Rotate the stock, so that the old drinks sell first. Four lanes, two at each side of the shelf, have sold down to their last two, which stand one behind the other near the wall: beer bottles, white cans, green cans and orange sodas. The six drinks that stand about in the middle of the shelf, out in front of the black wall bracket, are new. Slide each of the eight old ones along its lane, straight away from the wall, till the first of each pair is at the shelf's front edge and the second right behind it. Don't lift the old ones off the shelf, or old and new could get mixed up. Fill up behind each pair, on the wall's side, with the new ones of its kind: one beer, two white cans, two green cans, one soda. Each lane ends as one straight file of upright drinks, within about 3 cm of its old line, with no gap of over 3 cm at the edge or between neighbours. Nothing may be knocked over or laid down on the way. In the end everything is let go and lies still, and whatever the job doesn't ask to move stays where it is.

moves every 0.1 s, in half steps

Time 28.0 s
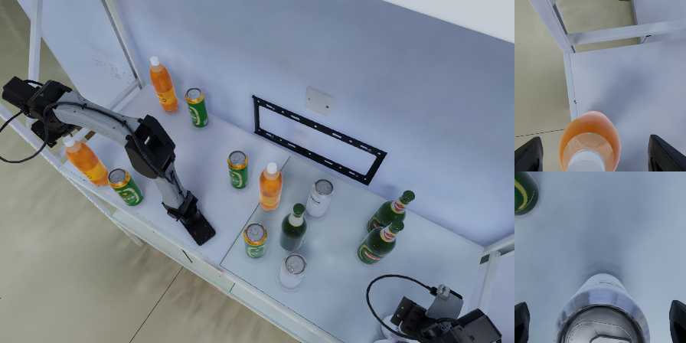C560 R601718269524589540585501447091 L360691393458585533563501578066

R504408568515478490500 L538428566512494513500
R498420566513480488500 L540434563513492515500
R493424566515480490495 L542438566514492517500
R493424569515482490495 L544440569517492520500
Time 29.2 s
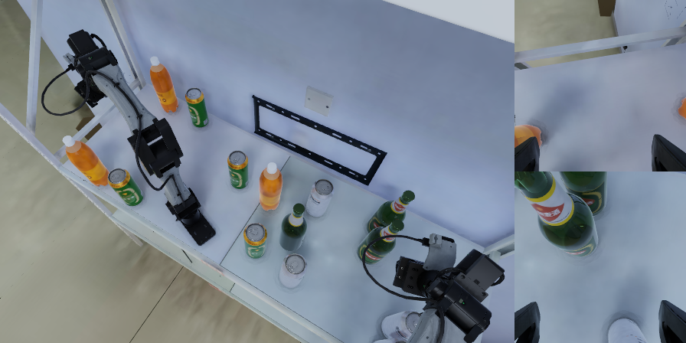C560 R595699291514586550596501472077 L382687422455581537565501576070

R490438559517488493500 L531466564518498512500
R489440557515488494500 L525466563517496510500
R489440557515488494500 L529460565520494510500
R484434568517484493500 L539456575521496512500
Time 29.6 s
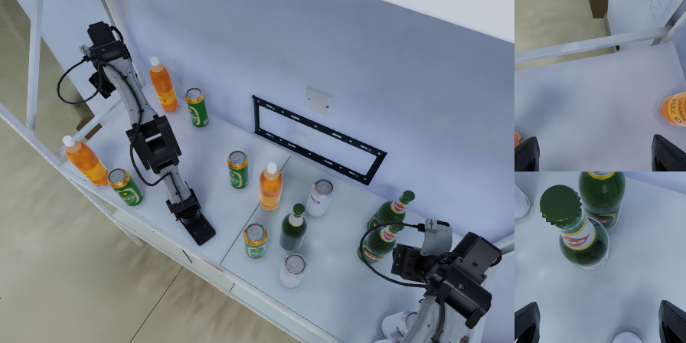C560 R592693300510585553598501480077 L391687433455580539567502574070

R488444555517488493500 L534458562520496510500
R492448547515490494500 L532462558519496509500
R494450543515492494500 L534464562519496509500
R493446549517490493500 L543468570519496509500
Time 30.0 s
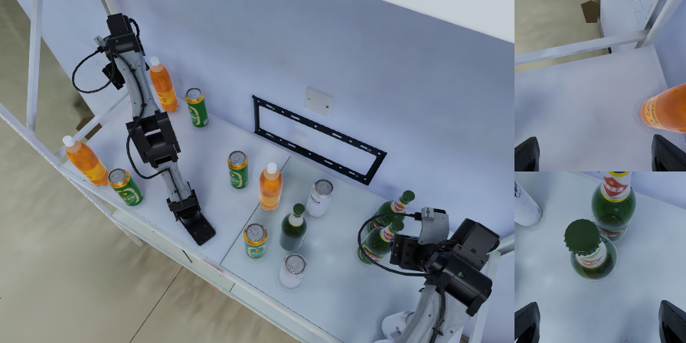C560 R591690305508584554599501485077 L399687442454579541568502573070

R493452542517492493500 L536470558517498507500
R496456535515494494500 L537472555516498506500
R499458533515496494500 L541472557513498505500
R500456534517496493500 L549472566513498505500
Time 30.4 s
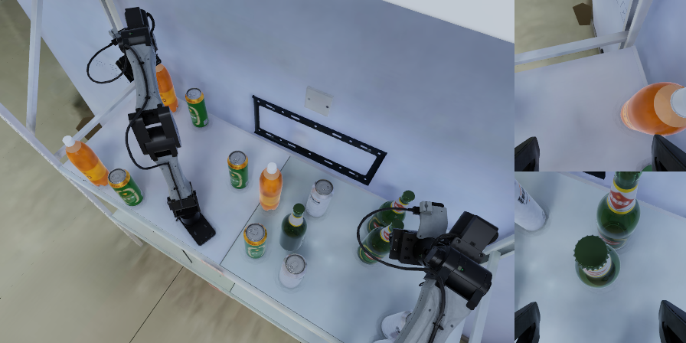C560 R590688307507583555599500487077 L406688451454578543570502571070

R499470523511498495500 L558478567511502505500
R499482513507500495500 L550482556511500505500
R502488506503500498500 L534478544511498505500
R503492505500502497500 L527474537512498503500
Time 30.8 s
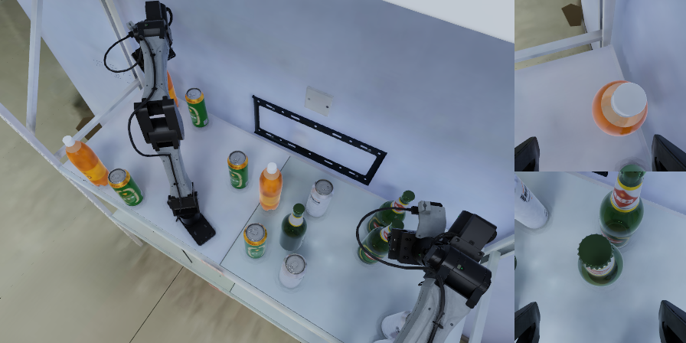C560 R589689307505584554599502488077 L415689460456578544573502569070

R505490507 L513470525512496503500
R508486511505502494500 L514472522512498503500
R508480514508500494500 L512472521512500503500
R509480516510500493500 L516472523512500503500
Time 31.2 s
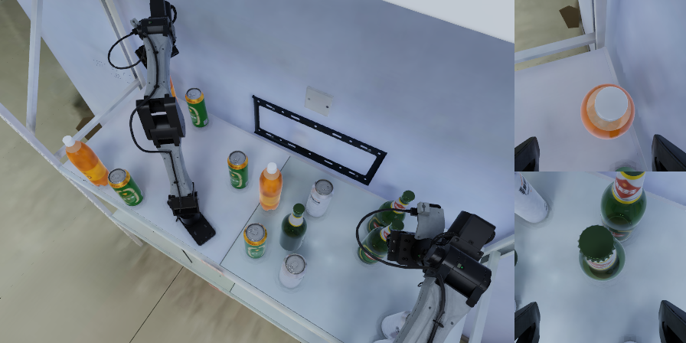C560 R589690306505586551599502487077 L417689462455577545573502568070

R509478516510500493500 L515474524512500503500
R510478517510500493500 L509480516510500503500
R510478517510500493500 L503486508507498503500
R510478517510500493500 L501488502505496504500
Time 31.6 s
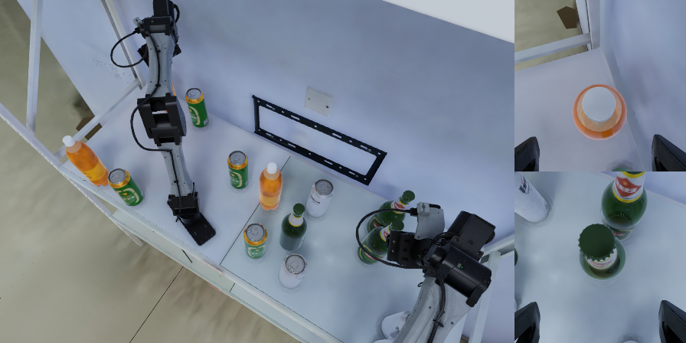C560 R589690306504586551599503487077 L418689464456577545574502568070

R510478517511500492500 L500492500505496504500
R510476517511500492500 L500490503505496504500
R510476517511500492500 L501490504505498504500
R509476516511500492500 L502486506507498503500
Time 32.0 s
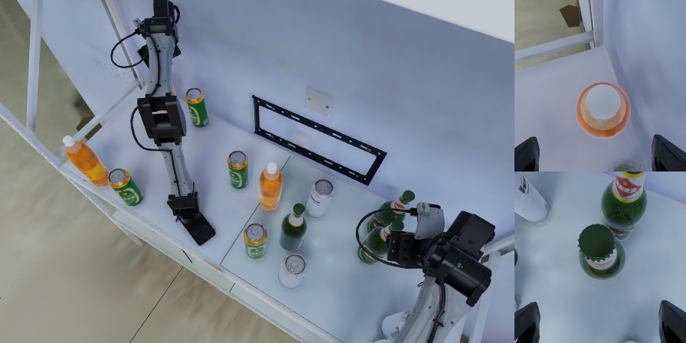C560 R589690306504586551599503487077 L418690463455578544573504568070

R509476516511500492500 L502484506507498503500
R509478516511500492500 L502484506507498503500
R509476516511500492500 L502484506507498503500
R509476516511500492500 L503482508510498503500
R509478516510500493500 L503480508510498503500
